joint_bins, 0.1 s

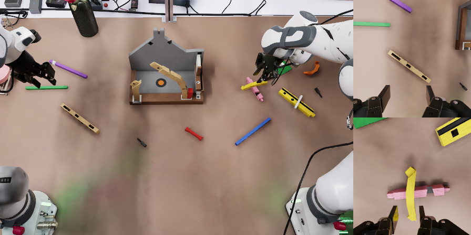R joints 13 20 -3 -123 25 140 64, 546 -384 84, -7 25 -96, -96 -29 -1, 36. L joints 6 -25 -10 -147 -21 122 8, 401 455 261, 1 -24 -97, 2 -97 24, 60. Camera -188 0 1147, 45 -2 -89, -1 -100 1

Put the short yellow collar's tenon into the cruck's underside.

128 128 128 128 128 128 128 105 128 126 128 126 128 128 128 175
